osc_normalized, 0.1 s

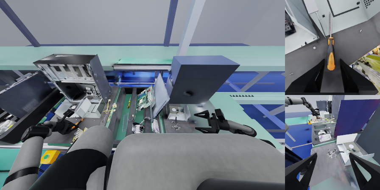R 291 -266 137, 32 88 -34, 94 -34 0, 90. L 303 567 23, 41 -18 -90, -38 -92 1, 43. Base. Camera 63 62 602, 70 1 -72, 1 -100 -1

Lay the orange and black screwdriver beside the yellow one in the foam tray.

[0.000, 0.000, 0.000, 0.000, 0.000, 0.000, -0.99, 0.000, 0.001, -0.004, -0.001, -0.004, 0.006, 0.03, 0.000, 0.000, 0.000]
